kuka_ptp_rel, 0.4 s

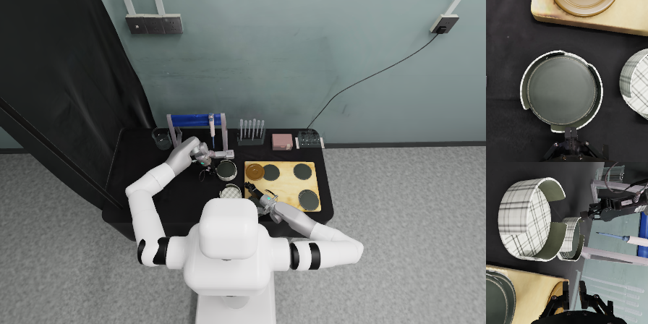R joints 16 54 -59 -113 -47 14 7, 406 -63 83, 69 61 -39, 29 27 92, 15. L joints -70 28 83 -67 -15 42 -58, 502 112 44, 6 -27 -96, -98 -20 0, 0. Camera -153 -29 1329, 49 -1 -87, 2 -100 2

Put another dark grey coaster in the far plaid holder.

R: PTP_REL {A1 -19.65, A2 0.74, A3 -5.29, A4 -11.68, A5 -8.19, A6 31.98, A7 -8.59}
R: GRIP(19.8)
